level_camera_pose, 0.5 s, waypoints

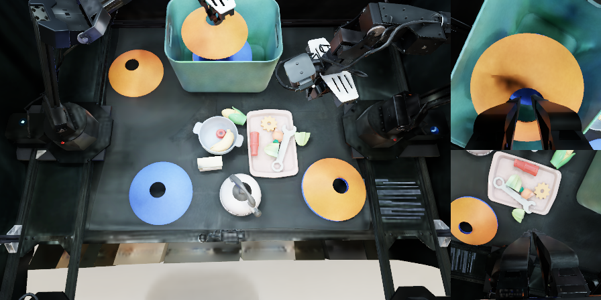R 207 567 316, -18 98 -6, -33 0 94, 0. L -24 588 561, 9 99 6, 49 1 -87, 12. Camera 814, 1 95 31, 100 -1 0
R552642329482598494467500594000 L494647390509599506549501413012

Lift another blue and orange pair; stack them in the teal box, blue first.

R562644317485598490450501587000 L498660391509599506549501413045
